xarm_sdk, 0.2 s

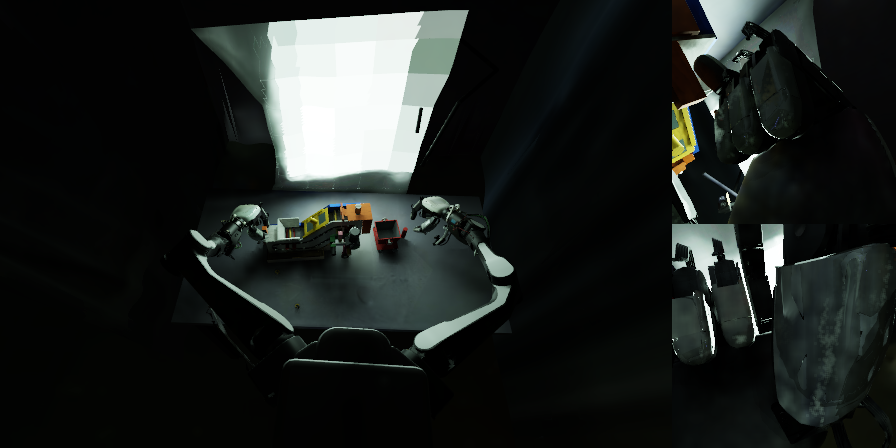R 547 -221 106, -14 75 -65, -98 -20 -2, 35, tips 30 101 74, 32 41 79, 27 73 8, 43 70 -3, 56 69 -17. L 448 331 116, 9 -72 -69, 99 10 2, 26, tips 26 -95 80, 27 -42 81, 22 -72 16, 38 -71 6, 54 -70 -5. Camera -198 31 1221, 54 4 -84, 9 -100 2
right.set_servo_cartesian([546.9, -220.9, 105.6, -178.3, 49.3, -77.3])
right.set_gripper_position(309)
right.move_thumb(29.5, 101.1, 74.3)
right.move_index(32.0, 41.3, 78.9)
right.move_middle(26.7, 73.3, 8.0)
right.move_ring(42.9, 70.4, -3.3)
right.move_little(56.1, 69.2, -17.3)
left.set_servo_cartesian([448.5, 330.9, 115.5, 178.1, 46.2, 94.4])
left.set_gripper_position(237)
left.move_thumb(26.4, -95.2, 79.6)
left.move_index(27.4, -42.2, 81.4)
left.move_middle(21.6, -72.1, 16.5)
left.move_ring(37.6, -71.4, 6.1)
left.move_little(54.3, -69.7, -5.2)

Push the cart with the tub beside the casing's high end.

right.set_servo_cartesian([542.8, -210.9, 98.3, -179.5, 49.8, -77.4])
right.set_gripper_position(360)
right.move_thumb(29.6, 100.3, 74.1)
right.move_index(32.1, 42.1, 78.7)
right.move_ring(42.9, 70.4, -3.4)
left.set_servo_cartesian([447.7, 332.5, 119.7, 178.0, 46.1, 94.3])
left.set_gripper_position(326)
left.move_thumb(26.3, -96.3, 79.9)
left.move_index(27.3, -41.2, 81.7)
left.move_middle(21.6, -72.1, 16.4)
left.move_ring(37.5, -71.4, 6.0)
